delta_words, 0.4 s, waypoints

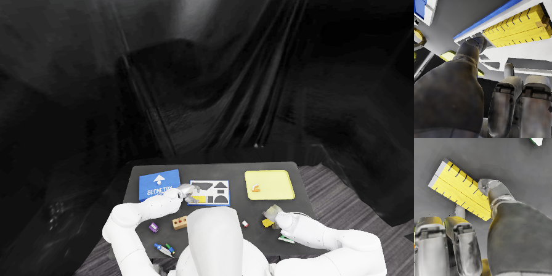R 340 1217 409, 23 97 7, 34 -2 -94, 38, tips -48 -73 200, -46 -121 200, -22 -77 99, -3 -78 93, 16 -85 82. L -97 1171 547, 44 90 1, -1 0 100, 45, tips -53 65 199, -52 119 198, -28 75 100, -8 77 94, 9 86 86. Camera 1231, -2 75 66, 100 3 0

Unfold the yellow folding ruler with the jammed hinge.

R left 7 up 27 away 1 tipnear 1 cw 2 tipleft 2 close 38 L right 23 up 40 near 34 tipnear 18 ccw 7 tipright 14 close 17t504508498i503491498r500500500
